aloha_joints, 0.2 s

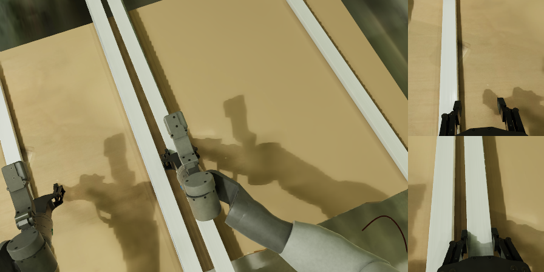R joints 27 1 -44 -73 55 35 -53, 564 -20 48, 71 0 -71, 0 -100 0, 36. L joints -22 41 29 -88 -65 41 29, 569 304 75, 71 1 -70, 0 -100 0, 57. Camera 187 58 1008, 37 -15 -92, -38 -93 0
[-0.376, 0.708, 0.510, -1.543, -1.143, 0.719, 0.509, 0.79, 0.476, 0.022, -0.761, -1.278, 0.951, 0.619, -0.922, 0.50]

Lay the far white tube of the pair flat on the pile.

[-0.352, 0.730, 0.464, -1.523, -1.115, 0.726, 0.450, 0.79, 0.479, 0.027, -0.768, -1.278, 0.963, 0.616, -0.927, 0.00]
